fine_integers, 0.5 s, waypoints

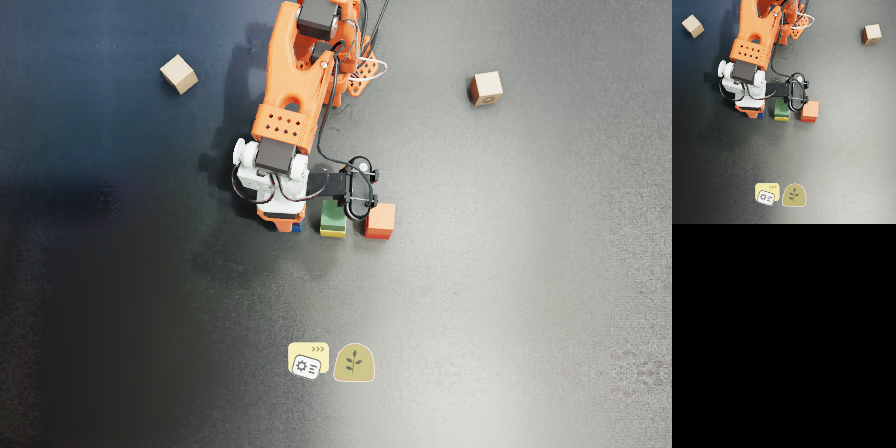R 196 -38 52, 1 0 -100, -100 1 -1, 27. Camera 353 28 705, -22 -2 -98, -8 100 0
19605,-3804,5173,-22055,22292,-42,2719

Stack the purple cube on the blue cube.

19605,-3804,4973,-22013,22313,-76,4082
